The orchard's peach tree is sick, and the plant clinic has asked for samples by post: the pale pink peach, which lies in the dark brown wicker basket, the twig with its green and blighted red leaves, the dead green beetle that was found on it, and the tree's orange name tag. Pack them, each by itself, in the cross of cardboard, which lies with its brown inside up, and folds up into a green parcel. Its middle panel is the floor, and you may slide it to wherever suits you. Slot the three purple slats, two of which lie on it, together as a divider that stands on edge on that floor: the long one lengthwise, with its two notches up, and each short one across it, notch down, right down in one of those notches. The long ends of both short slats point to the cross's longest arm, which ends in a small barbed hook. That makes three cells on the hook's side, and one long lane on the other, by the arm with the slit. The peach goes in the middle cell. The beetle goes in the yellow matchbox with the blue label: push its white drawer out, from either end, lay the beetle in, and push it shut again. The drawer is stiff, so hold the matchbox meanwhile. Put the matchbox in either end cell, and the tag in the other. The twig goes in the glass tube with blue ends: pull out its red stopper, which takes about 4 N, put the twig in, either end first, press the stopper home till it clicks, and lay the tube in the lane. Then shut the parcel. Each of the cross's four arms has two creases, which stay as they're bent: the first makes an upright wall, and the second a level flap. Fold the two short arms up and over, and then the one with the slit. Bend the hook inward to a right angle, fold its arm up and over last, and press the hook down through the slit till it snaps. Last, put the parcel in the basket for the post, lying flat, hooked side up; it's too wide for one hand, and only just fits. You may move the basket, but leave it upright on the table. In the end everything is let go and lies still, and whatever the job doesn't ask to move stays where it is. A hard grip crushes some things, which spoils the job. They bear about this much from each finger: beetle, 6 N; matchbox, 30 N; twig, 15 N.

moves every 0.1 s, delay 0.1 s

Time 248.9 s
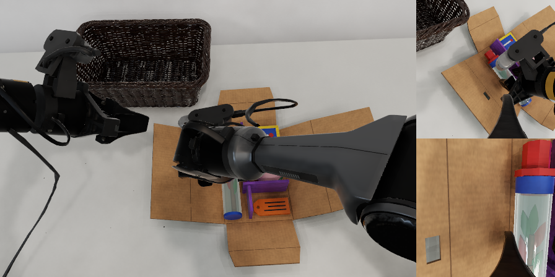C560 R504651318519595523598480503041 L470604317565570530570459442038

R505460494498502502500 L508516509506517510500
R516465485496508504492 L509518510507519511494
R525473478494513506492 L509518509507519511494
R525485480494513505494 L507515506506515509500
R529492477493515505485 L507515507506515509500
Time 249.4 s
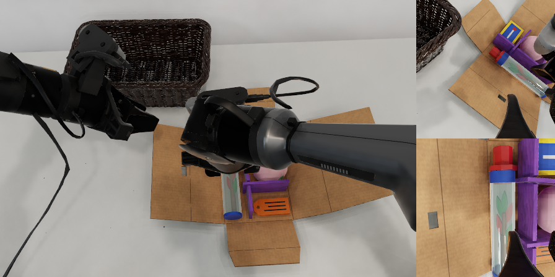C560 R508638315516597520599485497032 L473609322562576522559474424031

R531495474493516506487 L507516508506516509500
R525496478494514506495 L506514507505514508500
R524500478495515507493 L506514506505514508493
R526505476495516508493 L507515507506515509493
R523505479495514507500 L506514506505513508500
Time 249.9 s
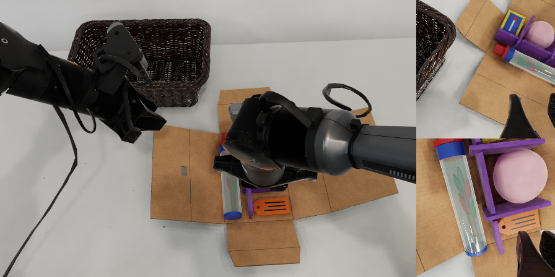C560 R520637306514599510597489479014 L475613325557580517545487412026

R522510480495514508500 L506514506505514508500
R523514479495515508500 L507515507505515508500
R522514480495514508500 L507514506504514508500
R522517479495514507495 L507514506504514508500
R522520479495515508495 L506515506505514509500
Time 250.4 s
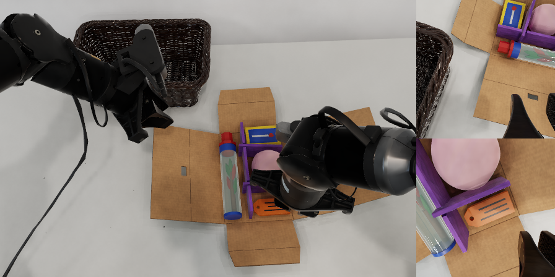C560 R531642297507600501592494461010 L478617329551585514528499404025

R522521479495515508494 L506515506505514508500
R513512487497510506495 L507516507506516510494
R504504494499506504500 L508518509507519511494
R499499499500503503500 L509519510508521512500
R498499499 L509520510508521512500
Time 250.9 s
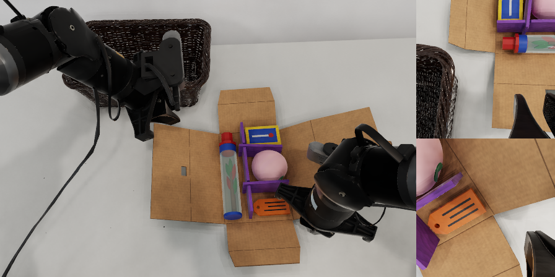C560 R537648291501600497586498450000 L481621332543590512507510401019

R499499499 L509520510508521512494
R499499499 L509520511508521513494
L509520511508521513500
L509520511508521513500
L509520511508521512495
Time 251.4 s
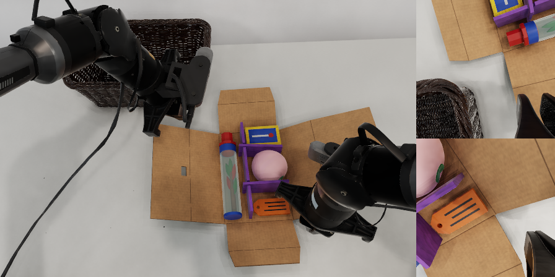C560 R537648291499600497585499448000 L485628338531594512475521405013

L509520510508521512495
L509519511508521513500
L509519511508521513500
L509519511508521513495
L508520511508521513495
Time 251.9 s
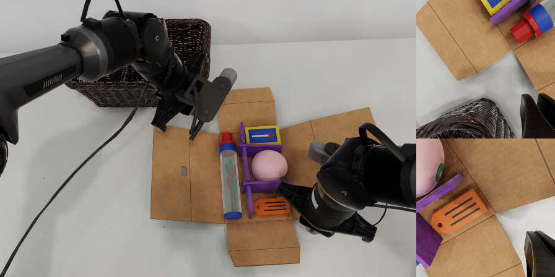C560 R537648291499600497585499448000 L489634343519597517446525419003

L508519510508520512500
L507517508507518510500
L506514507506515509500
L504510504503510506500
L504509503502508505500
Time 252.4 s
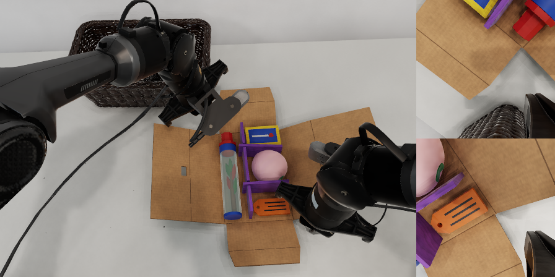C560 R537648291499600497585499448000 L492639347511597523425523438000

L504510503502508505500
L504511503503509506500
L504512503503510506500
L504511503503510506500
L502508502502507504500
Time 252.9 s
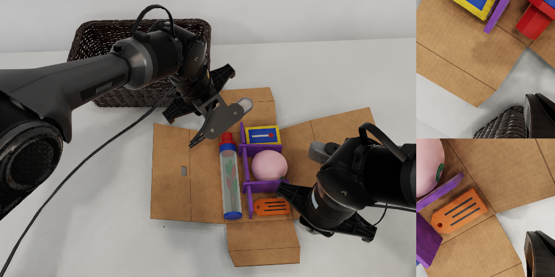C560 R537648291499600497585499448000 L494641349508596526418521446000

L501506500501504503500
L501505499
L501505499
L501505499
L500505498
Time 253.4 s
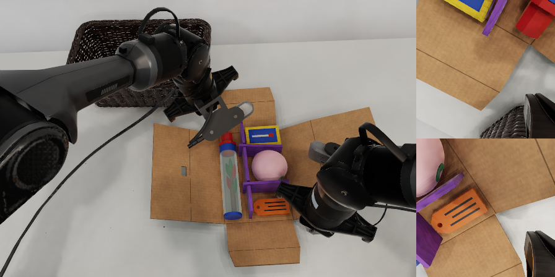C560 R537648291499600497585499448000 L494642349506596528416520450000

L500504498
L500503498
L500502499
L500502499
hold
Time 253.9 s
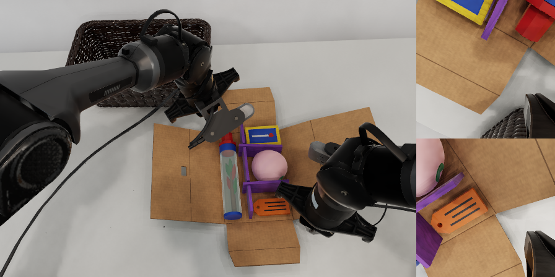C560 R537648291499600497585499448000 L495643349506596527415519451000

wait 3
R500508500 L500506498
R500517500 L501510496
R501516499 L500510496
R501518498 L500511497
R501517498 L500511498
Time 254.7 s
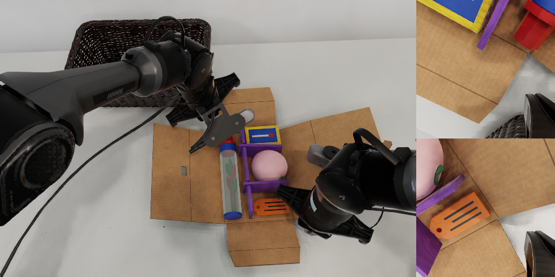C560 R537651292498600498585501448000 L495646348506596527415519451000

R502518498 L500511499
R502515498 L500510499
R501510498 L499509499
R501506498 L499509499
R502504498 L499510499
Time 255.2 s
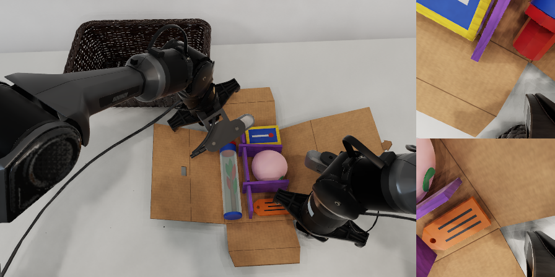C560 R537655292498600498585501448000 L495649348506596528415519451000

R502504498 L500510499
R502504498 L499509499
R502503498 L499506499
R501502499 L499503499
L499502499
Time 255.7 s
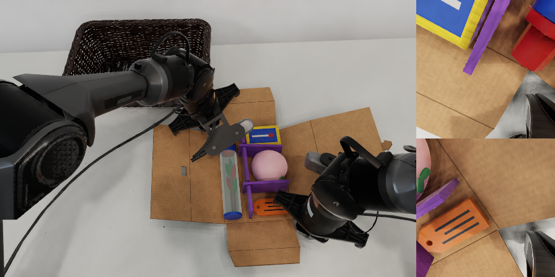C560 R537656291499600497585500448000 L495652348506596528415519451000

hold
hold
R500500504 L500501496
R499500508 L500502492
R502500509500498500500 L500501491499498499500
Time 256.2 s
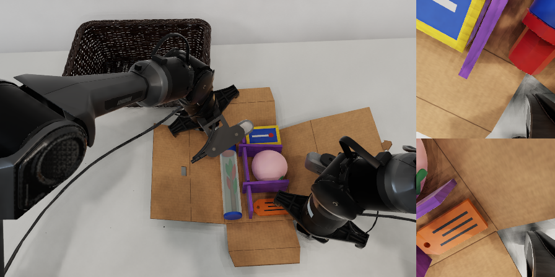C560 R538657291499600496585499448000 L495653347506596527415519451000

R503498509501495500500 L499498493500495499500
R507498509501492500500 L497496491499491498500
R511498510501490500500 L496497487498487498500
R515498512501486500500 L494497483497483498500
R518498513501484500500 L493499481496480498500
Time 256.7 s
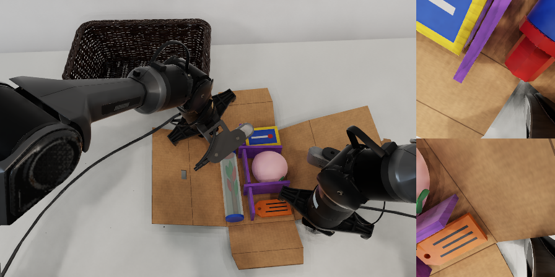C560 R541657294500600496589498454000 L493654344504596527421520442000

R519497516502483500500 L493500478496479497500
R519497518502482500500 L493500477495478497500
R518497519502482501500 L494500476495478497500
R517497520502481501500 L495500476495478498500
R515497522502482500500 L496500475495478498500
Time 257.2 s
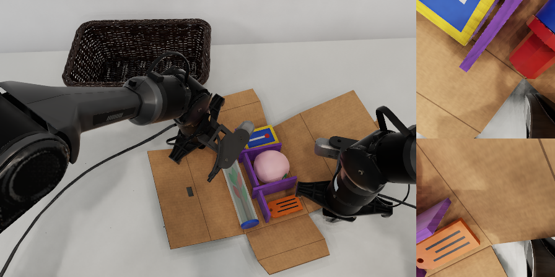C560 R549657299500600495597498474000 L491653337501597524443520420000

R513497524502482500500 L497500474495478498500
R512497526502483500500 L498500474495478498500
R512497526502482500500 L498500474495478498500
R512497526502482500500 L499500475495478498500
R511497526501482500500 L500500475495478498500
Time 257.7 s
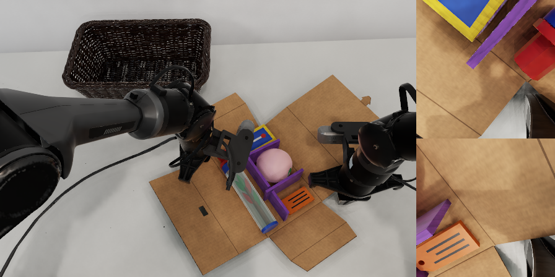C560 R555657307500600496600500497000 L490654329499598519471518406000

R509497526501482500500 L502499475494478498500
R508497527501482500500 L503499475494477498500
R507497527501482500500 L505499475495477498500
R506497528501483500500 L506499475495477498500
R505496528501483500500 L508498476495477497500
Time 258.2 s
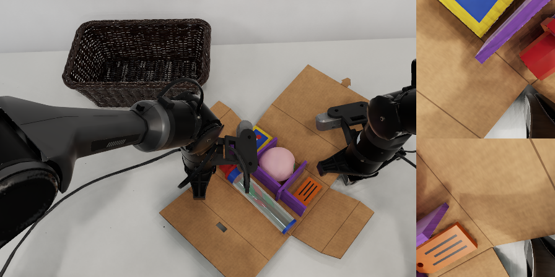C560 R559657317501600497598500521000 L491654321496599513502513401000

R504497527501483500500 L509498477495477497500
R503497528501483500500 L511497477495477497500
R501497528500483500500 L512497478495477497500
R500497528500483500500 L514497479495476496500
R500497527500483500500 L516496480495476496500
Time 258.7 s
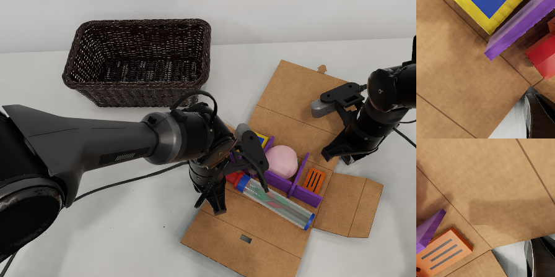C560 R560657327502600497590500543000 L494654312495600507532508406000

R499497526501484500500 L517496483496477496500
R498497523501486500500 L517496486496480496500
R498497519500489500500 L516497489497484497500
R498497516500491500500 L514497491497487497500
R498497513500492500500 L513498493498489498500
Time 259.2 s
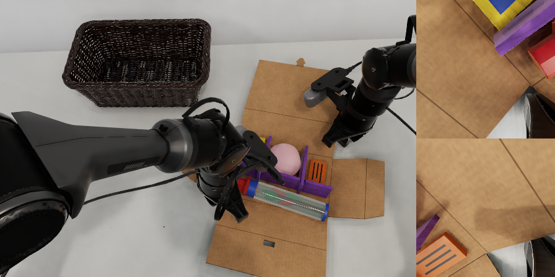C560 R560657337502600498580499560000 L498654307497600502557503418000

R498497511500493500500 L512498494498490498500
R498497511500494500500 L511499494498491498500
R498497511500494500500 L510499494497491498500
R498497512500494501500 L510499493497491499500
R498497509500495501500 L508499494497493499500
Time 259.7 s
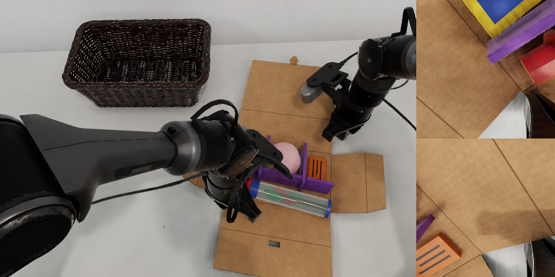C560 R560657340502600498575500567000 L502654305500600500567500426000

R498497506501497501500 L505499496498496499500
R498497504 L503499497
R499497503 L502499498
R499497502 L502499498
R499497502 L502499498
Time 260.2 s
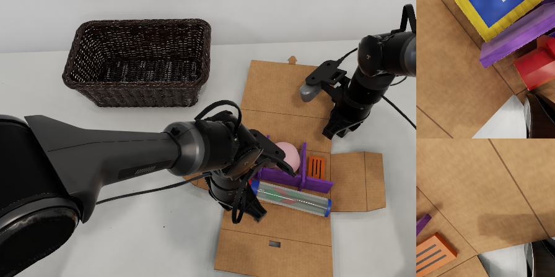C560 R560657341502600498573500569000 L503654304501600500570499428000

R499497502 L502499498
R499497503
R499498503
R500498501
hold
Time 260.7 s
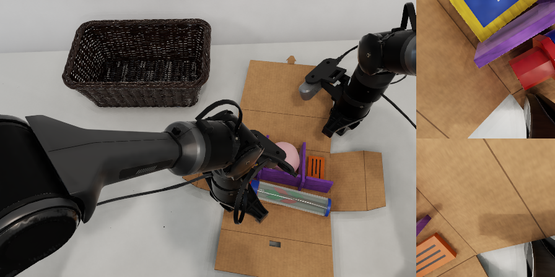C560 R559657342501600499572500569000 L503653304501600498570498429000

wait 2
R507497499 L500489500
R514495497 L499478500
R515481497 L498473498500498499500
R513467496 L498472496499496496500
R507472496 L499481497499496497500
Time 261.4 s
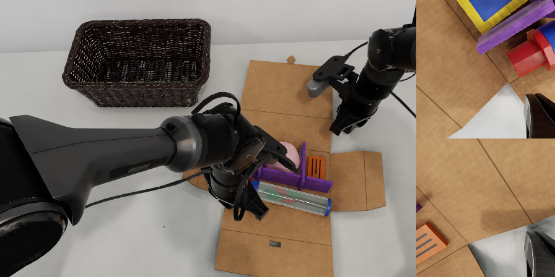C560 R563654342501600499572500569000 L503648303501600498571498430000

R506472493499505503500 L494489491497491494500
R507472489497511506500 L490495486495486491500
R509470484496516509500 L487497482494482488500
R509470481496519511500 L490498483495481486500
R511476479496520512500 L491498484495481486500
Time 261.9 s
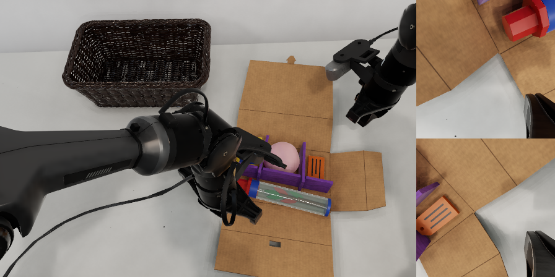C560 R566642339494600496579507560000 L500645297511599491580486442000

R512482477494521512500 L491497485495480486500
R515491476494521512500 L490497485495480486500
R518497476494521513500 L490497485496481486500
R519502475494521513500 L490497485496481486500
R520503476495520512500 L490497485496481487500
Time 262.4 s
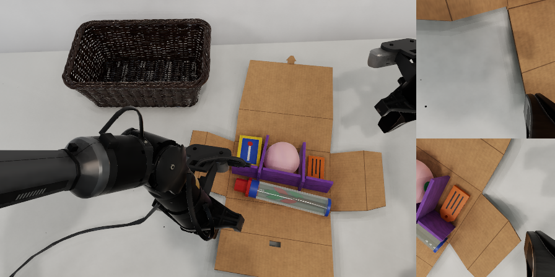C560 R572637331475597494591525533000 L495645288531594488589467469000

R518503477495518511500 L493504490498486490500
R515502480496516510500 L496509496499491493500
R512501483497513509500 L497511500501495496500
R509501486498510507500 L498512502502497498500
R506500488498508506500 L497514502
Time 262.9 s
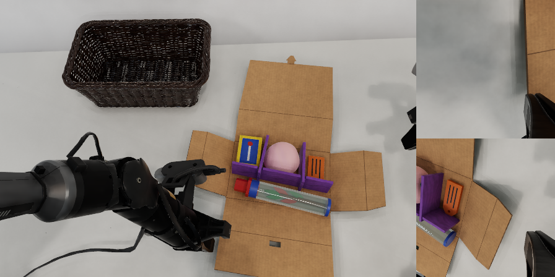C560 R580638324460592496591540508000 L494646283544589489588455485000

R505500489498506505500 L497514502
R504500490498505504500 L496513501
R504500490498505504500 L496512501
R503500490498505504500 L496512501
R503500490498505504500 L496512501
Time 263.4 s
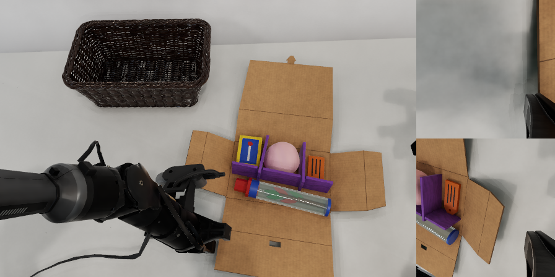C560 R583638321455589498589545498000 L494651284545589491588454486000

R501500492499503502500 L495509500
R499499495 L495506500
R498499496 L495504500
R498499497 L495504500
R498500496 L495503500
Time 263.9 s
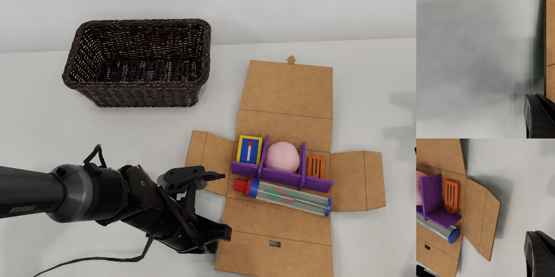C560 R584638320453588499588547494000 L495652284545589491588454486000

R498499497 L495503500
R498500497 L496503500
L497502500
L498501500
hold
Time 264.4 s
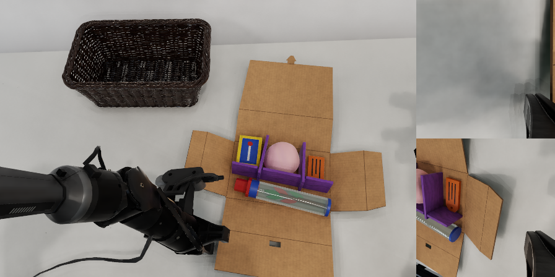C560 R583638319453588499588547494000 L493653284544589491588455486000

hold
L507499499
L513498499
L518497499
L521496500
L522496501
L522495501
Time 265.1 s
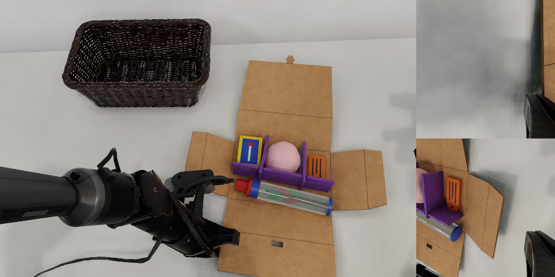C560 R583638319453588499588547494000 L498653282543590491589456486000

L517495502
L514492504
L514489505
L514486506
L513483506
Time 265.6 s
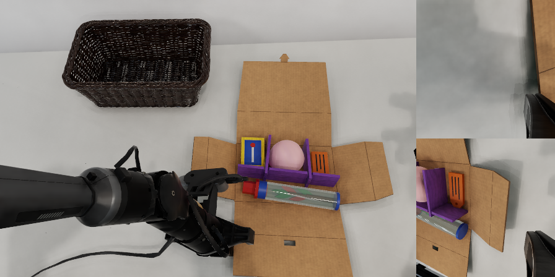C560 R583638319453588499588547494000 L503652283543590492589456486000

L509486504
L507489501
L505492500
L505493500
L505493500
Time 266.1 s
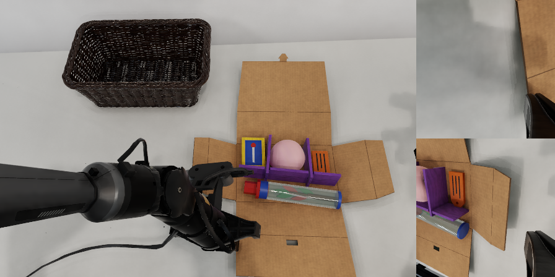C560 R583638319453588499588547494000 L504650284543590492589457487000

L505493500
L504494500
L502496500
hold
hold
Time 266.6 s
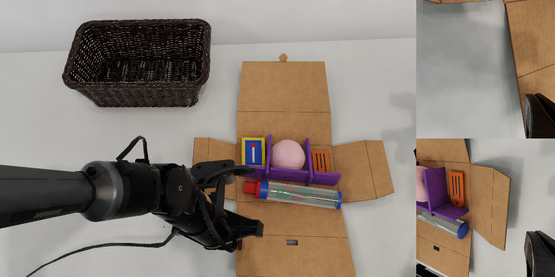C560 R583638319453588499588547494000 L505648284544590492588456486000

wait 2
R495513499500500505500 L489490501
R490526498500500509500 L478479503
R489531498500500510500 L475479502
R489529498499501507500 L473482511499498500500
R489525500499501504500 L474485520498497499500
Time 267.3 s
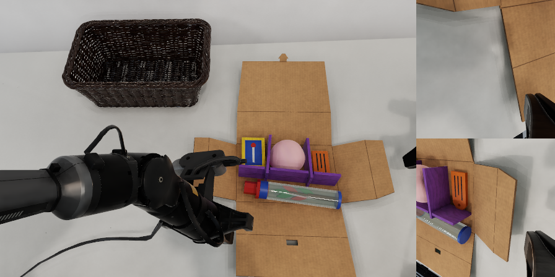C560 R580645318446584499584554495000 L501641286545589493588454485000

R489522500 L475485525498497498500
R492516500 L478487531499498497500
R495509499 L480489535500498496500
R498505498 L480492538500497495500
R498504498 L487496525500498497500
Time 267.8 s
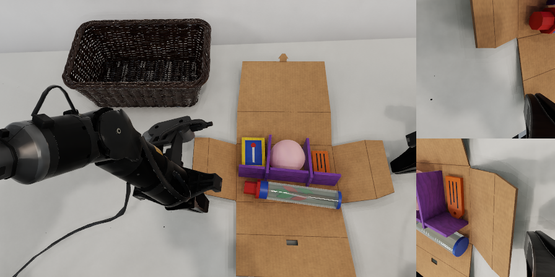C560 R578650319444583501583556494000 L491635298549587494587451489000

R498504498 L487504524499498497500
R498504498 L486510528498498496500
R498504498 L482514535498497495500
R499502499 L488510525498497496500
L490513522499498497500
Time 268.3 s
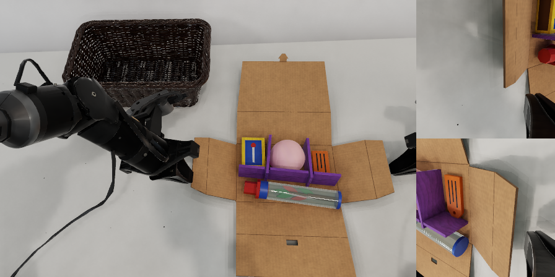C560 R577651318444583500583556494000 L485636310553585496584447493000

L490516522499498497500
L490518523499498497500
L490516521499497497500
L493512514499498497500
L499512508499499498500
